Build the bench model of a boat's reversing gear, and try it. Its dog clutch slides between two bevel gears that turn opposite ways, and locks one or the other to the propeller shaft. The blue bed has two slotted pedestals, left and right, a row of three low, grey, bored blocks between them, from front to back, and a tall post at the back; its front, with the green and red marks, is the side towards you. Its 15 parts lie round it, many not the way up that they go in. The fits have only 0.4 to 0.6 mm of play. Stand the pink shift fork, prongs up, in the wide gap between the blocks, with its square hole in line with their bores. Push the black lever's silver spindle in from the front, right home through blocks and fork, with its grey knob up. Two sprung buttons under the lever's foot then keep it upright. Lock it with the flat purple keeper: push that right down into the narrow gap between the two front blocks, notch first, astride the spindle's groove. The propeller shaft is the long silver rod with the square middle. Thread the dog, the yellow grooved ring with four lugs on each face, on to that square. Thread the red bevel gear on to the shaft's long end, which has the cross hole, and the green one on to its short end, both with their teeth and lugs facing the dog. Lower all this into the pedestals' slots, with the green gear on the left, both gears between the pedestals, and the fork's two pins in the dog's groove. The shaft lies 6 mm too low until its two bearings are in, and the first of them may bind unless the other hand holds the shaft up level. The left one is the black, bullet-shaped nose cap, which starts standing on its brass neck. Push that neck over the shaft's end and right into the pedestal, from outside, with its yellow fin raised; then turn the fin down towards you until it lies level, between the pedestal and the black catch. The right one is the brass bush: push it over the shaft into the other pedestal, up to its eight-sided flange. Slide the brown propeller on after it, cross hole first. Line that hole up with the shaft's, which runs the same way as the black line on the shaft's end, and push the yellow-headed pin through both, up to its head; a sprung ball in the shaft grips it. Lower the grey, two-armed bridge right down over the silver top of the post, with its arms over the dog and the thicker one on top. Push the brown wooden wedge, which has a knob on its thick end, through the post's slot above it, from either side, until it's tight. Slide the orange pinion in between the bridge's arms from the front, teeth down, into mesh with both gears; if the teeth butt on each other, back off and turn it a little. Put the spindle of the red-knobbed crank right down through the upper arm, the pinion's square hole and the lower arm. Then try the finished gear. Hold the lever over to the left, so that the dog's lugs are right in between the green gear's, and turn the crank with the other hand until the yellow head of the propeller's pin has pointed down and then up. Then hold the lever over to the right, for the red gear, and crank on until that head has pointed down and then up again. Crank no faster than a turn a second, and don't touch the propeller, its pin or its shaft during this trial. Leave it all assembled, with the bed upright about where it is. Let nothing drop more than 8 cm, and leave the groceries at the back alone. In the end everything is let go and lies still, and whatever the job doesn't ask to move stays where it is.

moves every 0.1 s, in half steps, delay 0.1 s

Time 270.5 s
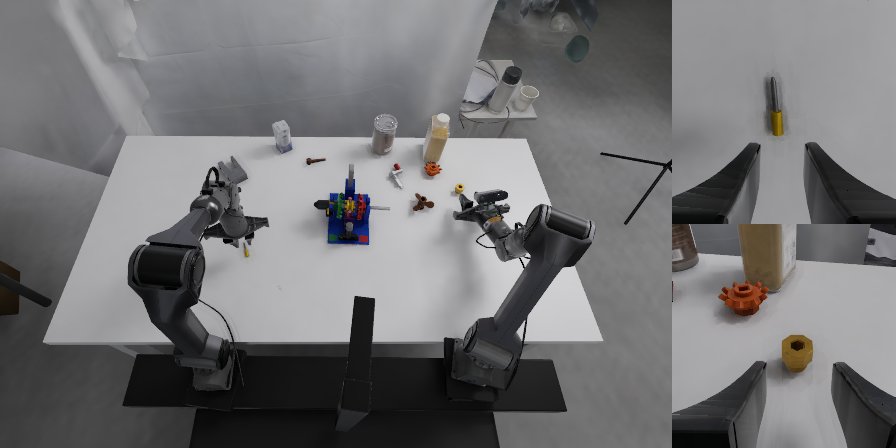C559 R604720411483534593598500518039 L442716367502600503597497523022

L492500484492500502500
L492500484494500501500
L491500486
L493500490
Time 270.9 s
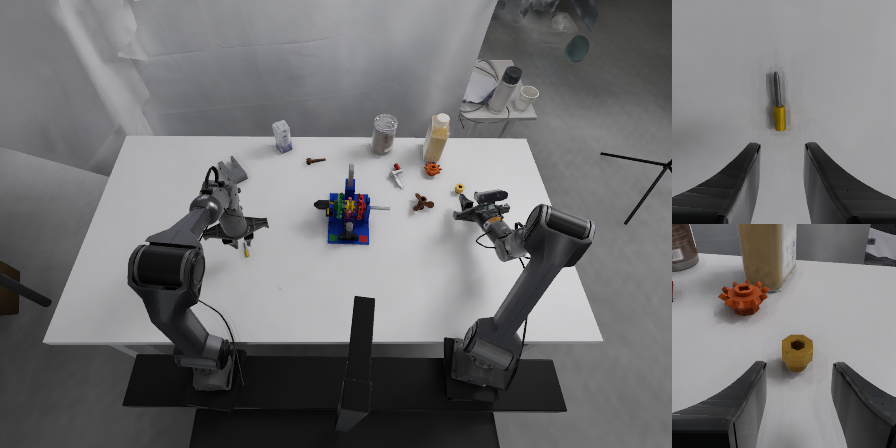C559 R604721411483534593598500518039 L442716366502600501597498523022

L497500493
L497502495
L500502496
L500502496
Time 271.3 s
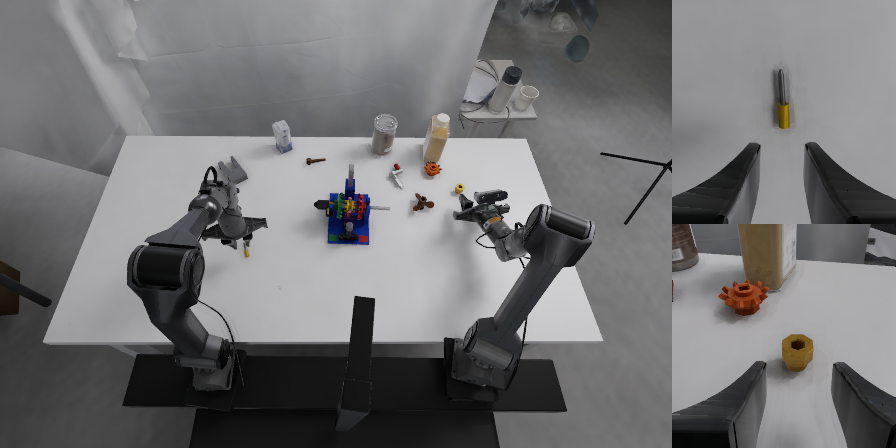C559 R604721411483534592598500518039 L441715365502600501597498524022

hold
hold
hold
hold
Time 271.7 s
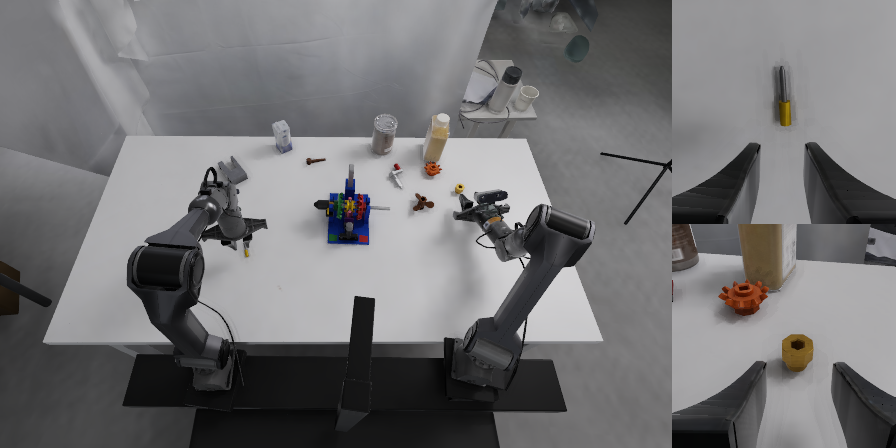C559 R604721411483534592598500518039 L441716365502600500597498524022

hold
R496504515
R490508531
R490510546
R489508553
R495508551
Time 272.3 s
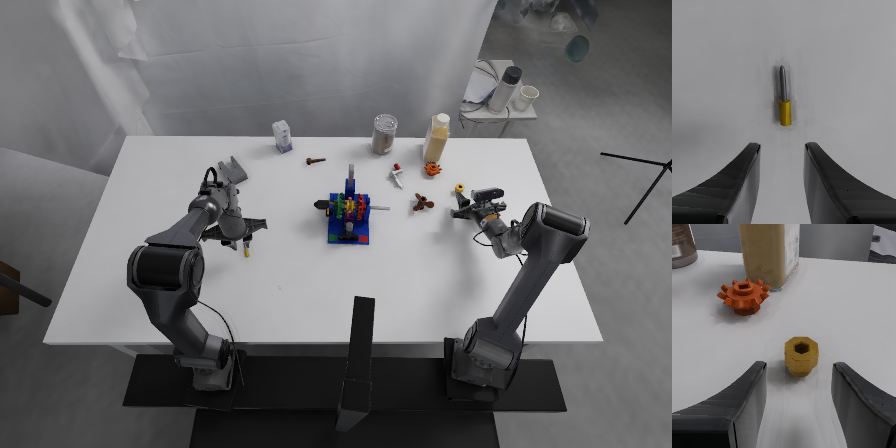C559 R603723415483535592598499519039 L441716365502600500597498524022

R497504537
R499504531
R497502528
R497500528
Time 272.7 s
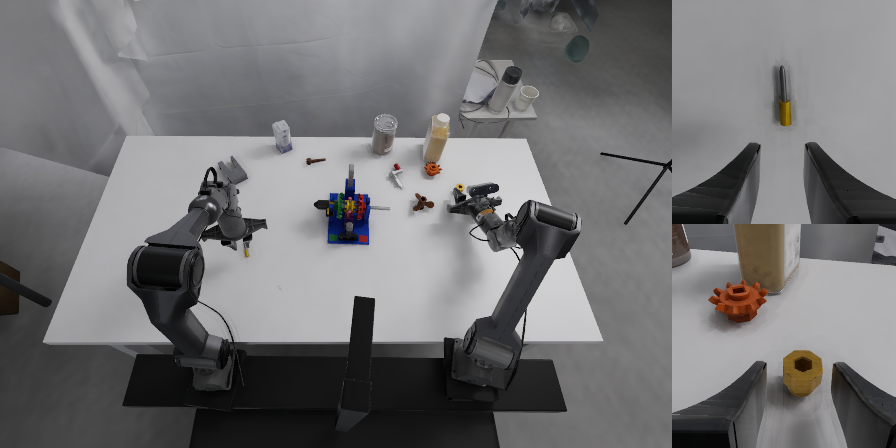C559 R602725421483535592598499519039 L441716365502600500597498524022

R496500526
R499498522
R498498521
R497498521
